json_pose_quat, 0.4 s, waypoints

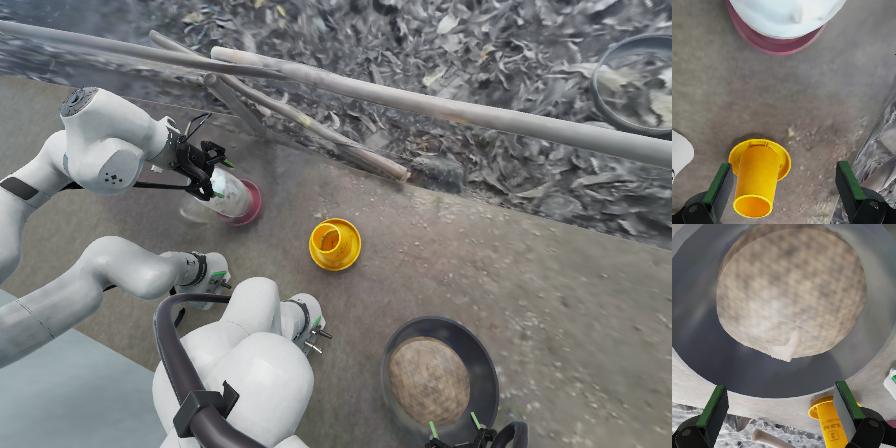R -23 -697 208, 33 24 -91, -62 78 -1, 91. L 319 73 320, 2 -14 -99, 99 15 0, 90. Camera 229 -436 929, 13 25 -96, 37 -91 -19
{"right": {"position": [-0.023, -0.697, 0.208], "rotation": [0.200, -0.323, 0.923, 0.062], "gripper": 0.091}, "left": {"position": [0.319, 0.073, 0.320], "rotation": [0.054, 0.649, 0.758, -0.047], "gripper": 0.090}}

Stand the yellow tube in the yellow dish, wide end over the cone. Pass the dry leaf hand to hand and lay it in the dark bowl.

{"right": {"position": [-0.026, -0.696, 0.210], "rotation": [0.196, -0.318, 0.925, 0.071]}}
